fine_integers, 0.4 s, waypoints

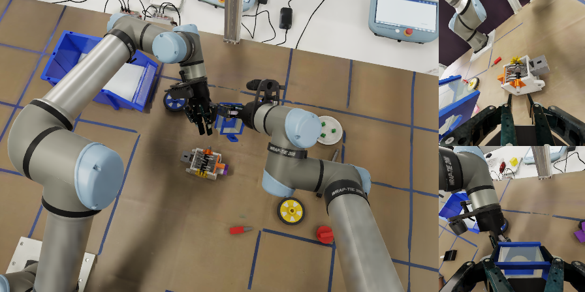R 622 -79 203, 40 55 -73, 35 -83 -44, 74. L 570 -7 102, -73 -35 -59, 4 84 -54, 28. Camera 256 -122 972, 30 7 -95, 22 -98 0
62160,-7893,20259,-24907,-3136,-6746,7410,57007,-745,10162,-3332,-22562,6448,2837

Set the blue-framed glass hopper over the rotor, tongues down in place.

51175,-1587,29646,-21042,-4006,-8778,4848,57005,-738,10150,-3332,-22561,6447,2810
